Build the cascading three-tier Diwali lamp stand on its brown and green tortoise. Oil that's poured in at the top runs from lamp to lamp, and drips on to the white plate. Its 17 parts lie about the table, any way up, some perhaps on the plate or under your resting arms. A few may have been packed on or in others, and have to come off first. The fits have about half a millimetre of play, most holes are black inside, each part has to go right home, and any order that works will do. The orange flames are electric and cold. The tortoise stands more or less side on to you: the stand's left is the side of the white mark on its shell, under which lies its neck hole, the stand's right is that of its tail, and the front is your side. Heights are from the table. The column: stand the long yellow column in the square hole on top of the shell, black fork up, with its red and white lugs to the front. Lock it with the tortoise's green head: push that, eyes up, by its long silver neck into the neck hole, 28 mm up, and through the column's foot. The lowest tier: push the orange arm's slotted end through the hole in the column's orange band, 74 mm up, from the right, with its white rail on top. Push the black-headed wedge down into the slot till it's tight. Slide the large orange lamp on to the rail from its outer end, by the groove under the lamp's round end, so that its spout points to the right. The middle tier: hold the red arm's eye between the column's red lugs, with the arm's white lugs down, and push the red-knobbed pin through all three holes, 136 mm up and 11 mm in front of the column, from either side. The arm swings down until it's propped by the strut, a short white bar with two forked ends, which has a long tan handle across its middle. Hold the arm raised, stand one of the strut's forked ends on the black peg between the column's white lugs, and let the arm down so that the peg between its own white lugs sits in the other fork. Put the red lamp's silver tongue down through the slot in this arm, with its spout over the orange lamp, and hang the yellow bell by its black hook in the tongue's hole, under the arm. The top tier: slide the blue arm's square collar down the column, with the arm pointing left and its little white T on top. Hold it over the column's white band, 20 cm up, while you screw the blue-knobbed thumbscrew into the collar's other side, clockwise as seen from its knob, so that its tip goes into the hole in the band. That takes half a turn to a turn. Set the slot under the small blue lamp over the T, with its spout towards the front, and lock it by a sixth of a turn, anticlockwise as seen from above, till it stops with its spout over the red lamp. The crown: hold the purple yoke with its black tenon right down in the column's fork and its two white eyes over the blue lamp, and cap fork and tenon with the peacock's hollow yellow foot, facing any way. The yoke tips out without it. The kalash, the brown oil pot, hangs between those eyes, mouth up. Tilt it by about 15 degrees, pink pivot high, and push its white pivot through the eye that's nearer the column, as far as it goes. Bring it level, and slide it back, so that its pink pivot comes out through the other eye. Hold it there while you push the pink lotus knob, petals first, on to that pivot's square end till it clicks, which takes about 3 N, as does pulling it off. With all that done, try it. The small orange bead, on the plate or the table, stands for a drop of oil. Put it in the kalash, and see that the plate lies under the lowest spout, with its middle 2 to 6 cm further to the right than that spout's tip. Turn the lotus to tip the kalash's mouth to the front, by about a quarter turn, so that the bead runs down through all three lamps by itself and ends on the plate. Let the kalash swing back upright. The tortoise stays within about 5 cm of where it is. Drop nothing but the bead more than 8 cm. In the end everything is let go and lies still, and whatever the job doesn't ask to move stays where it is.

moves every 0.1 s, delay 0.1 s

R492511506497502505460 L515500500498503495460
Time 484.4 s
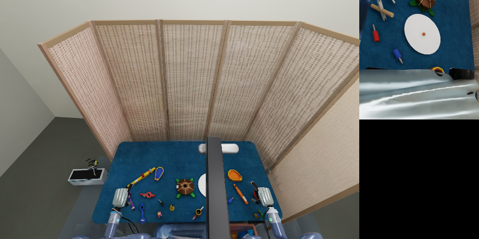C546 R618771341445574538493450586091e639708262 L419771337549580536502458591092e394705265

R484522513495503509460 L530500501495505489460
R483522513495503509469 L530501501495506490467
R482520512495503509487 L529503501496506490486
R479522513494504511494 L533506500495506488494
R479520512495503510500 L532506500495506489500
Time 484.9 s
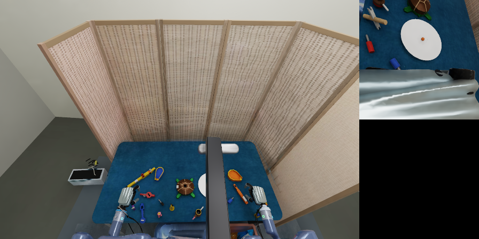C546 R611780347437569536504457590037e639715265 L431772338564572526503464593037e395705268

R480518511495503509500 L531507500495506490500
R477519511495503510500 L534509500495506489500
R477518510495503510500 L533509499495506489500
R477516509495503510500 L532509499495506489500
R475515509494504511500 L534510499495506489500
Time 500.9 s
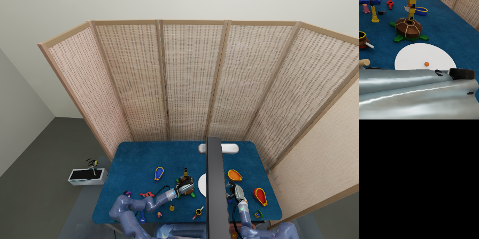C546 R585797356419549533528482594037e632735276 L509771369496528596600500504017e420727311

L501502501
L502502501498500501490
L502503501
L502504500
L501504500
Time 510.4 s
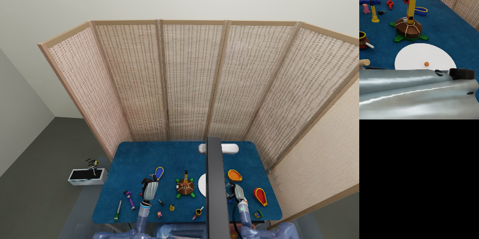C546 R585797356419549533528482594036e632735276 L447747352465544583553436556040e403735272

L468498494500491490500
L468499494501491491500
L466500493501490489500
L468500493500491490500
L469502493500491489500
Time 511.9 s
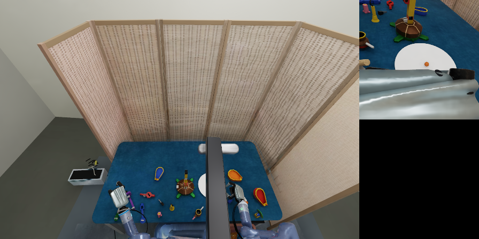C546 R585797356419549533528482594036e632735276 L401754339461565565481425563040e405737255

L477513488500491490500
L478514487500491491500e506504487
L476517485501490488500e507505485
L480516487500492490500
L482517487500492490500
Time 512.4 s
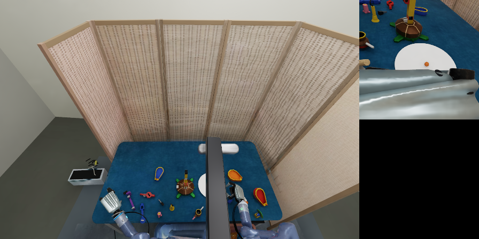C546 R585797356419549533528482594036e632735276 L390761333464571561460429558040e407738250

L481521485500490488500
L485517488500491490500
L487518488500491490500
L486523485501490487500
L489519488501492490500
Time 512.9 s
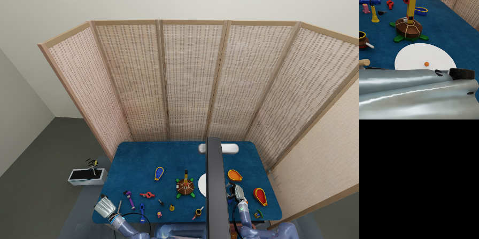C546 R585797356419549533528482594036e632735276 L381771325469577555438439549040e410741247

L491520488500492490500
L491526486500490487500
L493519489500492490500
L498520491501492490500
L499527488501489487500
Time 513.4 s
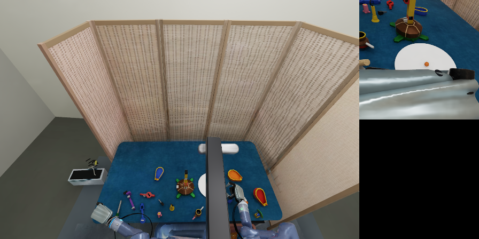C546 R585797356419549533528482594036e632735276 L377782319475582551421452538040e413744246

L501535485501487484500
L502534486501487484500
L508534490501487484500
L512533493501487484500
L510520498500493490500
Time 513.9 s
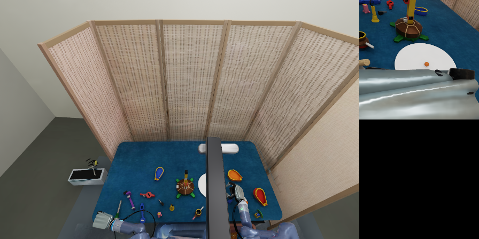C546 R585797356419549533528482594036e632735276 L378798313486587548405475518040e419750247

L510516499500494492500
L511517500501493492500
L513520500501493491500e503507515
L508513500500495494500e498502513
L505510502500497496500
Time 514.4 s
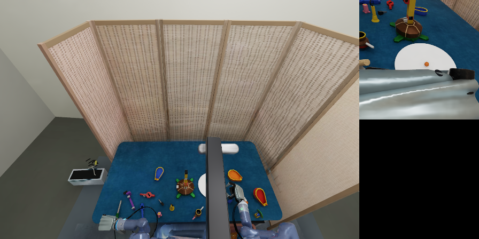C546 R585797356419549533528482594036e632735276 L384807312494588548401489506040e423754251

L503509503501497497500
L504509503500498497500
L504508504500498497500e496499510
L503507503e494498511
L502505502500499499500
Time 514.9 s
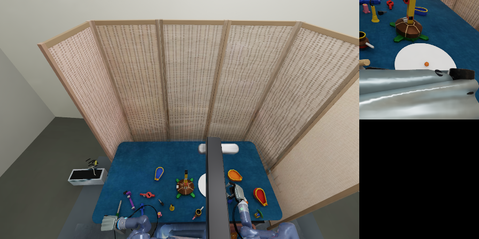C546 R585797356419549533528482594036e632735276 L385812313496588547400495502040e423755255

L502505502500499499500
L503506503501499498500
L502504503
L501502502e495497506
Le495497506
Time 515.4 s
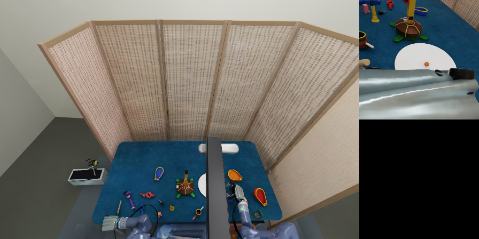C546 R585797356419549533528482594036e632735276 L386814313497588548400497500040e422755257

hold
hold
hold
L501505504500500500505
L501512507500500500505
L502516509
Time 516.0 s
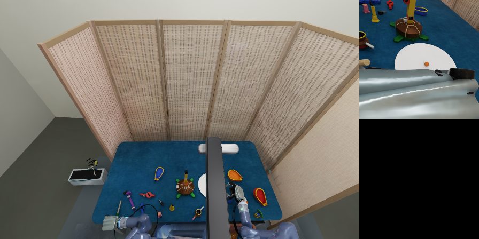C546 R585797356419549533528482594036e632735276 L386816314497588547400496500041e421755260

L502515509
L502512507e498499516
L502510506e496498516
L499506503499500500485
L497504501499500500485
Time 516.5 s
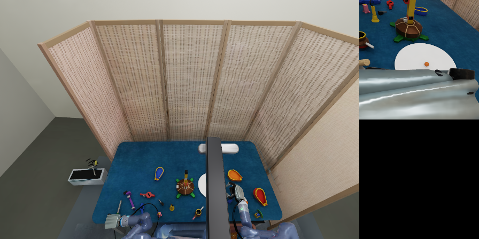C546 R585797356419549533528482594036e632735276 L386822317497588548400497500041e422756265

L498503501500500500485
L498503501500500500493
L499502501e495496506
Le495496505
L499499500500500500478
